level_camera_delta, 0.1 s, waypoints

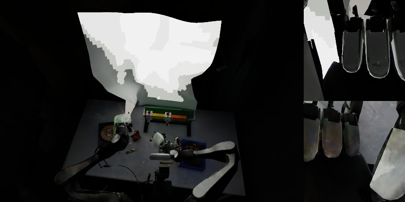R 61 1216 475, 0 100 0, 75 0 -66, 55, tips 43 111 71, 46 31 79, 26 76 7, 41 75 -8, 54 72 -21. L -134 1005 481, 71 67 22, -30 0 95, 26, tips 47 -96 66, 45 -44 70, 25 -71 7, 30 -78 -18, 50 -69 -22. Camera 1288, -1 83 56, 100 2 0

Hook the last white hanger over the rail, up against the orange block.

R500514502500500500498t500499500i500500500 L498501500500500500506t500501500i500499500r500500500
